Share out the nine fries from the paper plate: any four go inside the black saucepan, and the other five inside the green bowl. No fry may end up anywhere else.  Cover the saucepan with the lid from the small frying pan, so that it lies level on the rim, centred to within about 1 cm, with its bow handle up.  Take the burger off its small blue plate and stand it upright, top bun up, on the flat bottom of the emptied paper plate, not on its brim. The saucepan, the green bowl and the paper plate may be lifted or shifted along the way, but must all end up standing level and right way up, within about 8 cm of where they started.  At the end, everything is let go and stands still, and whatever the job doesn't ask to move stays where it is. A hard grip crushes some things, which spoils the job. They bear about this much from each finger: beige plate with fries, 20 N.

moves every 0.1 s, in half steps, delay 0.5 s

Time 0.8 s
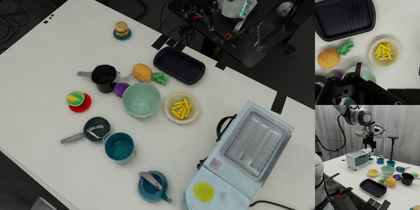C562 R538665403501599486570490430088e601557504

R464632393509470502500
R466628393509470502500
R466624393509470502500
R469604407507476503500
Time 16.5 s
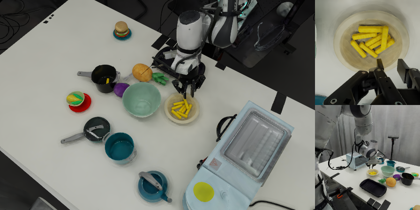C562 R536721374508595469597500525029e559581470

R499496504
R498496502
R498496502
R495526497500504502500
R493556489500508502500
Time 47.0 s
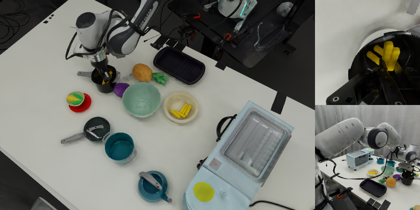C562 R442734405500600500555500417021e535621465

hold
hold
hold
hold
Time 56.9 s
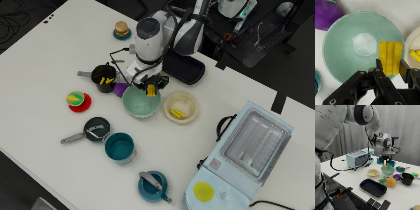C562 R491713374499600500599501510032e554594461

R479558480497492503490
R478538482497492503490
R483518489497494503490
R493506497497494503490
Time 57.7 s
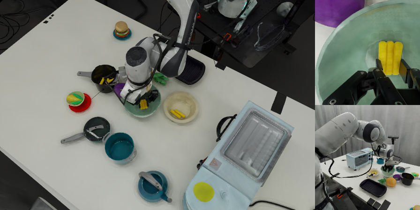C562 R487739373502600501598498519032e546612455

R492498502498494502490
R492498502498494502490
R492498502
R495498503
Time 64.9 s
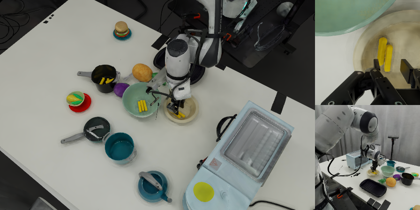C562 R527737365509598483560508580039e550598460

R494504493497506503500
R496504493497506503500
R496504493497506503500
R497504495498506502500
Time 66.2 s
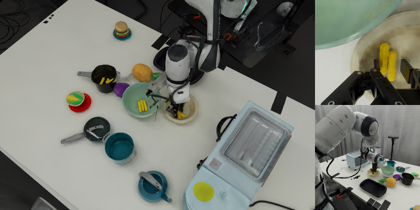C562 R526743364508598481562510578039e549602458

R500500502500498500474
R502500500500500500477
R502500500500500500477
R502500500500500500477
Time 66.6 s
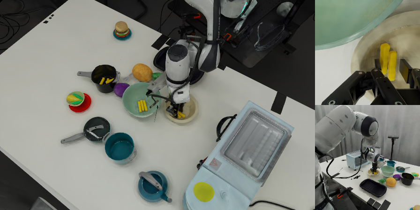C562 R526743364508598481562510578027e549602458

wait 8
R501476506
R502452510
R499420515
R498390517
R498388521
R500398527
R504422528
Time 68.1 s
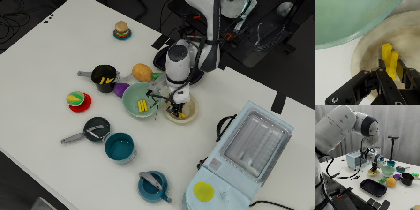C562 R526743364507598481562510578023e549602458

R508442525503500495490
R511462522503500495490
R511474520503500493490
R510480516503500493490
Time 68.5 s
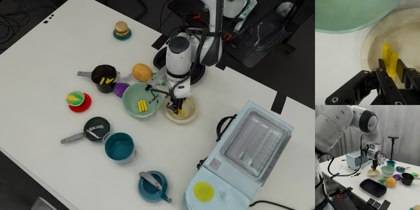C562 R525732363506598480561513578023e551596461

R509482514503500493490
R507480513503500495490
R509480512503498495490
R507482511
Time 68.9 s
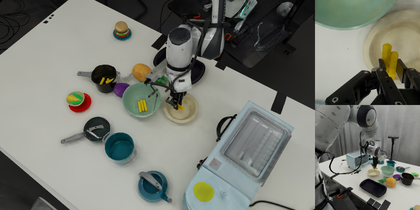C562 R524725365505598480562513578023e553591464

R504486509
R501492506
hold
hold
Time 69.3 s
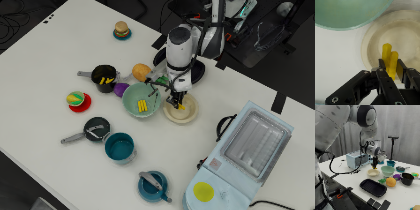C562 R525724366506598481563511577023e553590465

R500504498
R499504496
R497502497
R497502497
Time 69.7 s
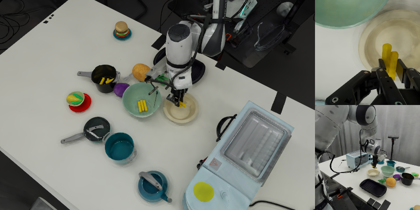C562 R526722367507598481562510578023e553588466

R497502497
R497502497
R497502497
R497502497
R484478500502494502490
R467454501505486503490
R426438508510476508490
R391430516513466511490
R361448521515458513490
R343470521515454513490
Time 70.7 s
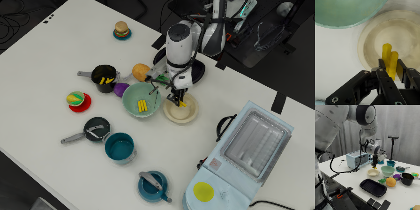C562 R526722367507598482561510579023e553588467

R338502516520446514490
R336532508521440514490
R372574496517456511490
R407606488510474506490
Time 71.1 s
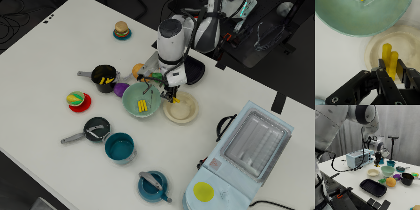C562 R516714369507599487551508586023e552588468

R443628484505488505490
R468634485505494505490
R478612482503496505490
R479592480502498508490
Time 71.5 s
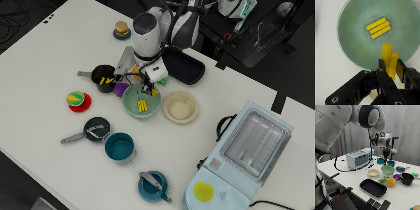C562 R491711374502600497523502597023e547595468

R477564480500498508490
R478548484500498508490
R486532491500498508490
R494522499500498508490
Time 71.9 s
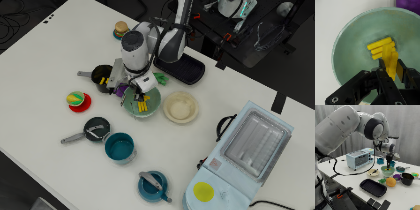C562 R487728375504600500518499598023e542606464

R494516499500498510490
R494514499500500510490
R494514501502500508490
R495514503502500508490
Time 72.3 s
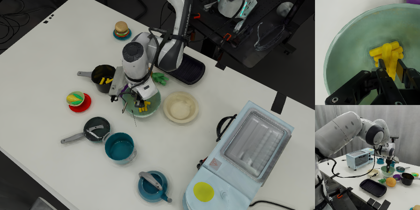C562 R487735373504600500518499598023e540612462

R493512504502500508490
R493512504502500508490
R495512503502500508490
R498508500
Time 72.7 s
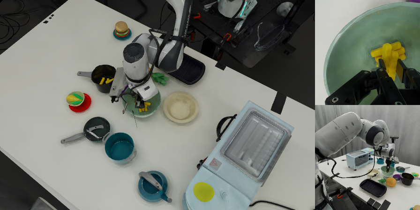C562 R487736373504600500517500598023e540613462

R500504500
hold
hold
hold
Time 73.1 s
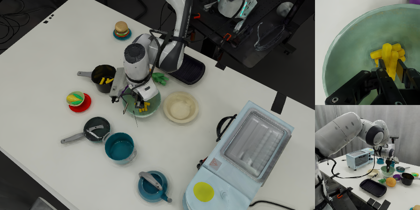C562 R486737373501600500516500599023e541613461

hold
hold
hold
R500498500500500498514
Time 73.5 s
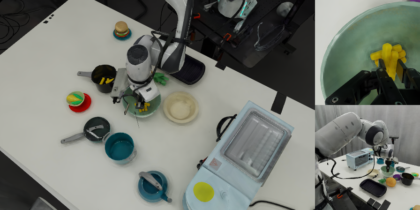C562 R486737373500600500517500599023e541613461

R500498500500500498508
R500498500500500498508
hold
hold
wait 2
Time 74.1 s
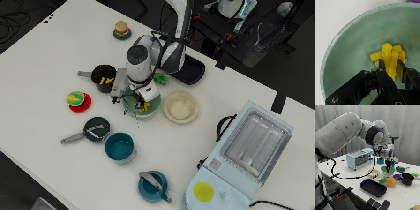C562 R486737373500600500517500599026e541613461

hold
hold
hold
hold
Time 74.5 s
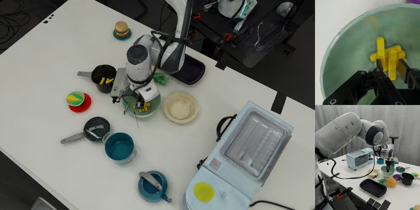C562 R486737374500600500517500599031e541613461

R505470503
R508440507
R508398510
R512368516
R500370510498492509500
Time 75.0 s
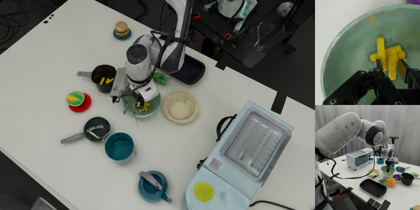C562 R486737373500600500517500598031e541612461

R486386503496482517500
R458430487490466537508
R432466470483452553508
R411496458482444567506
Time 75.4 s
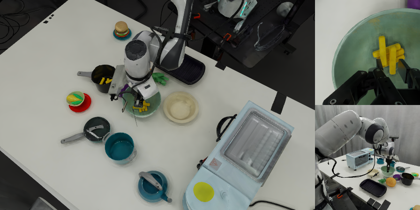C562 R485729372500600499518501598031e542609462

R403510452484442573500
R404514446486444577500
R408514436489448578500
R421534431492460563500
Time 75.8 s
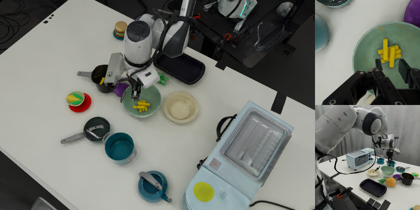C562 R478711368485599492505509599039e545599465

R428550424492468549500
R444560424494480530500
R456562430494486518500
R469554441494490510500
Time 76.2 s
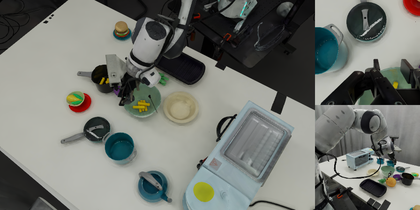C562 R462711362452585476472511595039e547602461

R477542452493492508500
R486526464495494505500
R492516473497494505500
R496512480497494503500
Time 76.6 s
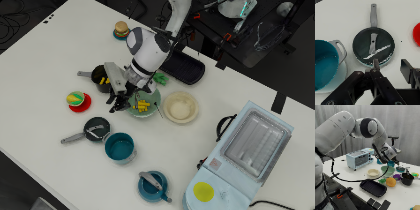C562 R454716357441575470461506592039e548611454

R498510484498494502500
R499510486
R501512487
R502512489
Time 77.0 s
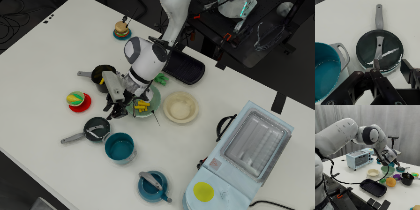C562 R450721352440573468459506591039e547620452

R502510491
R501506496
R500500498
hold
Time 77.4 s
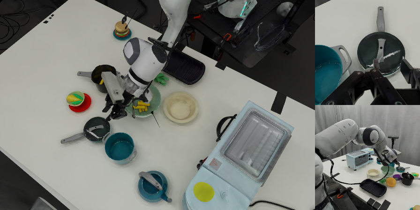C562 R450721351439572467459506591039e546621451

R500496502
hold
hold
hold
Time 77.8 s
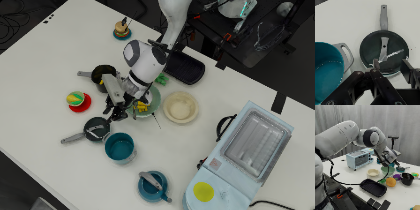C562 R450723350440572466457507590039e546624451

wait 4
R477504491500500500489
R456510479500500498489
R435520467500498498492
R422534462
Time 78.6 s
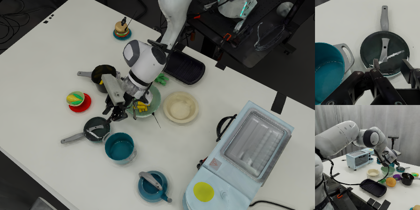C562 R450723350440572466456506590039e546624451

R431548466
R443556472
R463556482
R477550491
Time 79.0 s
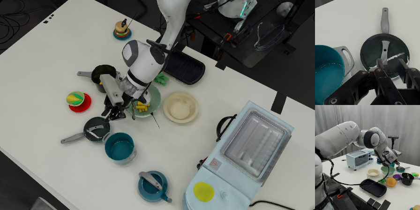C562 R447722348440572465455506589028e544629452

R485540499
R490530502
R496518501
R500510498e514534497
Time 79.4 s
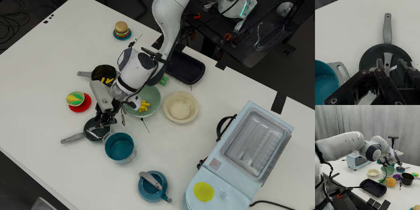C562 R439727344441573465454506589028e542645454

R502508498
R502506498
R504506499e508516498
R502510502e506512499
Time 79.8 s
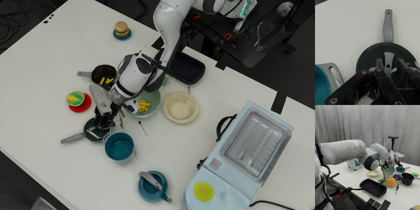C562 R438732344440571464454507589028e544656454

R502508502
R500504502
hold
hold
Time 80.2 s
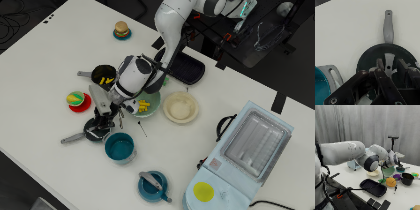C562 R437732344440571464455507589028e545659454

R495500505
R497500505
hold
Re497502503
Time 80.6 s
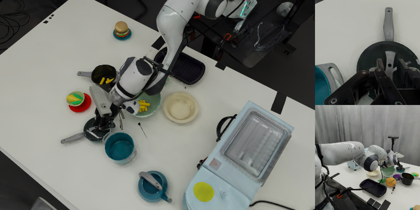C562 R438733343441572465455507589028e546660453

Re497502503
hold
R495498503
R495500503
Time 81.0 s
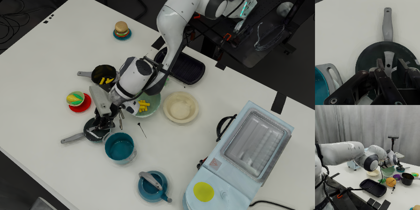C562 R437733344440572465456507589028e546660454

hold
Re500500500
Re500498500
hold
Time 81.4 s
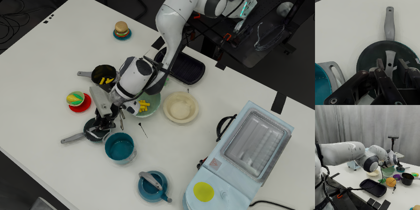C562 R438733344441573465455507589028e546660454

R505498495
R503498495
hold
hold
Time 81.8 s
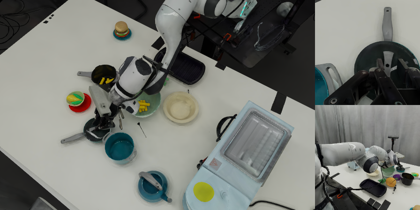C562 R437733344441573465456507589028e546660454

hold
hold
hold
hold
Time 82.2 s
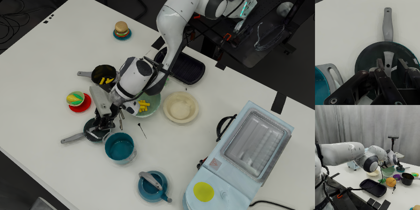C562 R438733344440572465456507590028e546661454

hold
hold
hold
R500500502500500500472
